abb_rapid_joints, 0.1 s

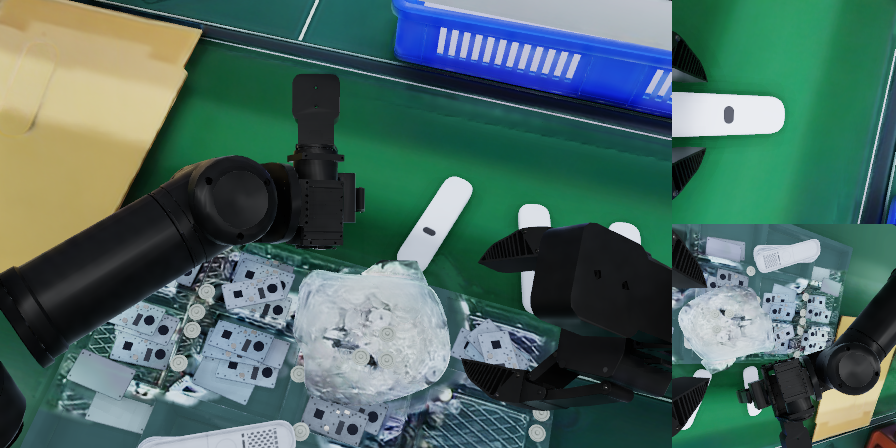R joints -125 -55 114 -131 -69 32 22, 396 -19 258, 19 64 -74, 95 5 29, 72. L joints -55 28 -59 -72 105 31 65, 621 184 0, 51 14 -85, 27 -96 0, 55. Camera 145 22 762, 50 15 -85, 29 -96 0
T_ROB_R: MoveAbsJ [-124.5,-55.3,114.2,-130.8,-69.3,32.2,22.2], vmax, fine, tool0;
T_ROB_R: g_MoveTo 72.2;
T_ROB_L: MoveAbsJ [-55.4,28.1,-59.4,-72.3,104.7,31.2,65.4], vmax, fine, tool0;
T_ROB_L: g_MoveTo 54.6;

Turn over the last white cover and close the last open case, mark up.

T_ROB_R: g_MoveTo 73.6;
T_ROB_L: MoveAbsJ [-55.7,28.7,-59.1,-73.8,105.9,31.7,66.8], vmax, fine, tool0;
T_ROB_L: g_MoveTo 73.9;
